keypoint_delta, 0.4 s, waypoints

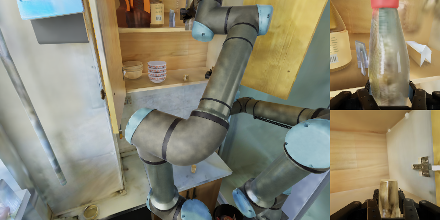R 294 265 948, 3 -5 100, 100 7 -3, 35. L 125 -6 882, -10 32 94, 99 -1 11, 60. Camera 1055, 0 49 87, 100 0 0

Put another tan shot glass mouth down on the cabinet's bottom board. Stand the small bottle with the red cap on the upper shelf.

R500503514530497499462491501 L504480515462500495542500505
